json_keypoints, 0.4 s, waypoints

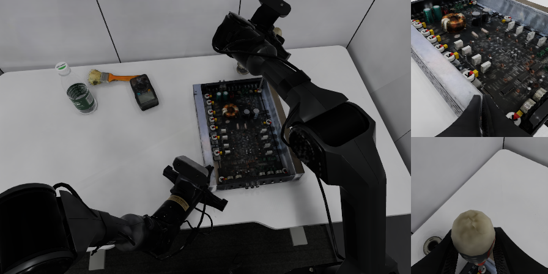R 542 -247 217, 54 -58 -60, -75 -66 -5, 28. L 272 -61 62, 72 -53 -45, -60 -80 0, 0. Camera 16 -33 700, 48 -4 -87, -9 -100 0
{"right": {"points": [476.3, -177.1, 289.7, 559.7, -231.2, 218.3, 523.4, -262.8, 216.1]}, "left": {"points": [185.4, 2.5, 116.3, 265.6, -69.4, 62.5, 277.6, -53.4, 62.5]}}

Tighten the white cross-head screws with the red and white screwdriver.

{"right": {"points": [473.3, -173.2, 299.5, 548.8, -236.8, 230.7, 533.9, -250.0, 229.4]}, "left": {"points": [180.5, 10.6, 101.0, 255.8, -57.8, 36.5, 267.9, -41.9, 36.9]}}
